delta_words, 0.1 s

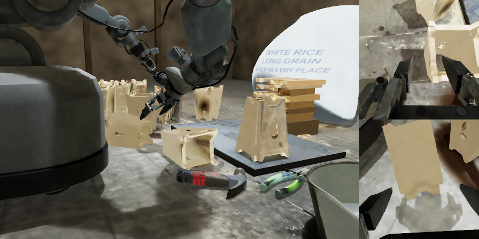R -96 194 965, -60 68 43, 58 0 81, 97. L -93 106 1407, 59 80 11, 28 -7 -96, 43. Camera 298, 0 21 98, 100 0 0

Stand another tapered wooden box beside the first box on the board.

R right 1 down 8 near 2 ccw 6 open 1 L right 0 tipaway 0 close 1
